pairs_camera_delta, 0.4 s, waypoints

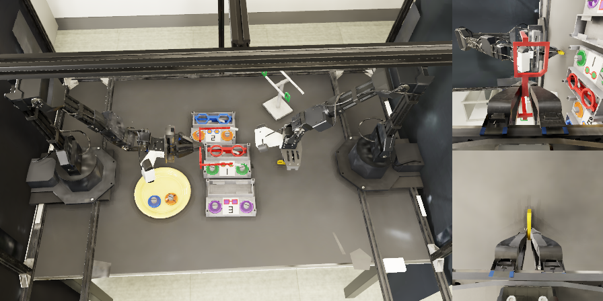R 202 34 1328, -4 52 85, -1 -85 52, 4. L -81 -12 1181, 99 9 6, -10 53 84, 7. Camera 1175, 0 -52 -86

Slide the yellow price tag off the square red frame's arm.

R: position x=+6 y=+4 z=+3 rotation rx=-0.2 ry=+1.0 rz=-0.6 grip=+14 | L: rotation rx=+0.0 ry=+0.0 rz=+0.1 grip=-7
